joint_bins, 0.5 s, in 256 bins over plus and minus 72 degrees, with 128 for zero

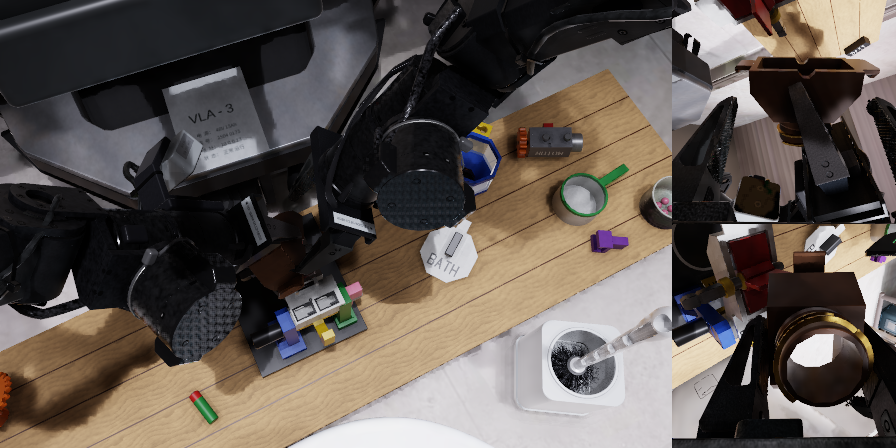R joints 48 110 -51 -22 1 -148, 226 14 336, -7 62 -78, 0 78 62, 43. L joints -45 100 -33 -36 -1 -102, 226 44 360, 6 -61 -79, 94 -22 25, 77. Camera 427 4 912, -33 12 -94, 34 94 0

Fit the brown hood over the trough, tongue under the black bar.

128 128 128 128 128 128 0 128 117 131 136 128 128 195
